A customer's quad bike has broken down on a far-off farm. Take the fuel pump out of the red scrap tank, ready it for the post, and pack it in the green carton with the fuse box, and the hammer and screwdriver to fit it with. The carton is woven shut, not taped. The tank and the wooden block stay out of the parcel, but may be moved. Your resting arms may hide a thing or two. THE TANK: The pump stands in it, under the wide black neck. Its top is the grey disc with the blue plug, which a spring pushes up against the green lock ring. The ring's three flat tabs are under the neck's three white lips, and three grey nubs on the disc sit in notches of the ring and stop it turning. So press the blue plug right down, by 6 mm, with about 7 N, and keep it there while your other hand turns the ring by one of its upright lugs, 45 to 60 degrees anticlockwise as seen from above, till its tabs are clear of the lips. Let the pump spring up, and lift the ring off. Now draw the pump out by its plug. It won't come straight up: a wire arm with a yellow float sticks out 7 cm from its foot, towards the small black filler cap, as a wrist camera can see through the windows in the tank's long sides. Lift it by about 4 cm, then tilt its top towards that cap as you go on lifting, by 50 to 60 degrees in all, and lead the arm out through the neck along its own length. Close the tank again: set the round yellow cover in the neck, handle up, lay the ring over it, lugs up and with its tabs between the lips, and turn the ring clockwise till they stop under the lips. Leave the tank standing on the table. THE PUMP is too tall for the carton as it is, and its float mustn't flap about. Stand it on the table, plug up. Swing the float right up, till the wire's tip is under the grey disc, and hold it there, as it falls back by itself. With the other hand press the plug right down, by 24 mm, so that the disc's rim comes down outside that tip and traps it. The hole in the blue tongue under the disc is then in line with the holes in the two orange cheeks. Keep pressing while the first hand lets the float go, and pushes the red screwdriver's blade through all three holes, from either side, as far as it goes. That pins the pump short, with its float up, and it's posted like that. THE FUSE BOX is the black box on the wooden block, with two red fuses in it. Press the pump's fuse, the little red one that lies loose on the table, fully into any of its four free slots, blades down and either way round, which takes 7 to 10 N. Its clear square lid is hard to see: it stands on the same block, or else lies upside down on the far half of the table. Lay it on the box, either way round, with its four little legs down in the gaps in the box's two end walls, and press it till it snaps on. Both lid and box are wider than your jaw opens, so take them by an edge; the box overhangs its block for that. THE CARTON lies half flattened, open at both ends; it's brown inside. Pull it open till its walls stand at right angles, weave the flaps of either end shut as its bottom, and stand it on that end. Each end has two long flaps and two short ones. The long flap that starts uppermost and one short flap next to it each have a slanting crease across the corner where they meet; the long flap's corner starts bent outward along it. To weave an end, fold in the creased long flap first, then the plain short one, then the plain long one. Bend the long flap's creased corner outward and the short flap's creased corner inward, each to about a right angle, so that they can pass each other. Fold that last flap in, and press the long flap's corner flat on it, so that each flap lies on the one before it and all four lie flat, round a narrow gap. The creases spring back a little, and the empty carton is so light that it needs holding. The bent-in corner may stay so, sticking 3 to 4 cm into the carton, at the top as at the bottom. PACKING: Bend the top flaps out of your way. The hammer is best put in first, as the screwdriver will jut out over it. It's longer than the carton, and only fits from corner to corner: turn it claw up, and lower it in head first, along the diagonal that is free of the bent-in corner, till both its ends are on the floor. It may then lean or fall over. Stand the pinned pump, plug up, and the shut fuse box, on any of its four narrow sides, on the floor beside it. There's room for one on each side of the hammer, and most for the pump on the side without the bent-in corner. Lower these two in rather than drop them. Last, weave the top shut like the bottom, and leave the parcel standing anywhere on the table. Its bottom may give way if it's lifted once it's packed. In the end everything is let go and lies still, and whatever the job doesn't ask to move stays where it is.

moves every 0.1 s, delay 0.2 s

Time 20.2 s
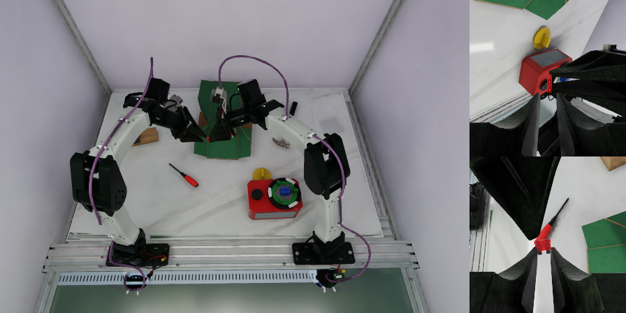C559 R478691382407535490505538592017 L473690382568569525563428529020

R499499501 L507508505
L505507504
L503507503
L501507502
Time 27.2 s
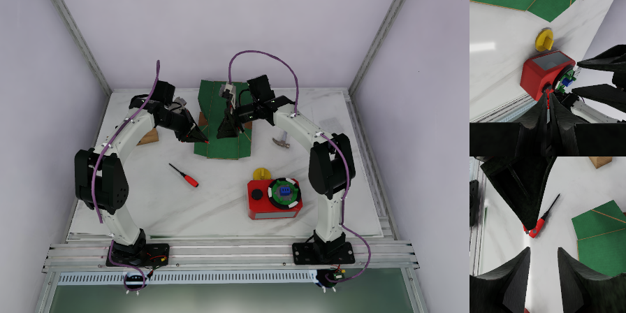C559 R487689386407535495508535593034 L475694383567570523564429529003

R578531518501515495500 L409512543517495525497
R581534521502517494495 L410513544515497528497
R582535523503519493495 L412517542513499529497
R581537524503520491494 L411520541509500530497
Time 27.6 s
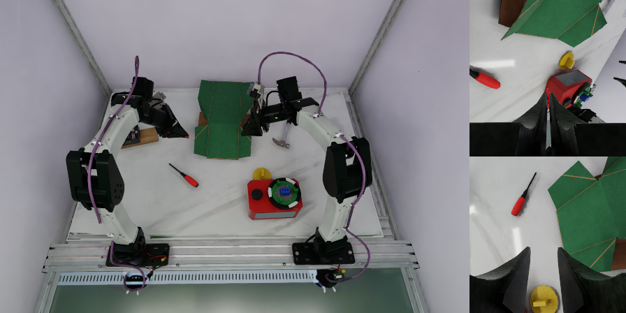C559 R509693392408539510524533591033 L453697391553577535573437528003

R581536526503520491500 L408520540507500531497
R581535528503520490500 L406518541505501532497
R582536529503520490500 L405517540503501532497
R582540529502520490500 L407516539501502531497
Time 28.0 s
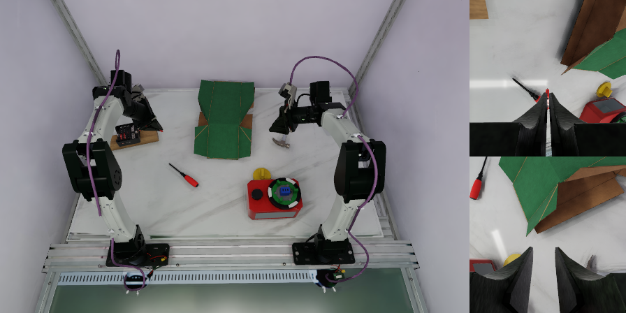C559 R536700401416545532547527584027 L428703402531585542586456526003

R581545529500520490500 L408516536498501530497
R582550531498520490495 L426515527497501525497
R582551532497521490495 L444513518497501520497
R584545535498521490500 L466515507497502513497
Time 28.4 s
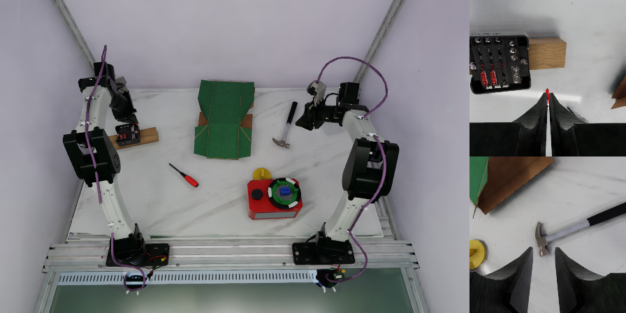C559 R562704411431550553567518572027 L402708415507590542594480526003

R585538538500522489500 L479514506499501509497
R586536539500522489500 L485515507501501506497
R585537537499522490500 L487518507502500505497
R581539534497522491500 L489517507502499504497
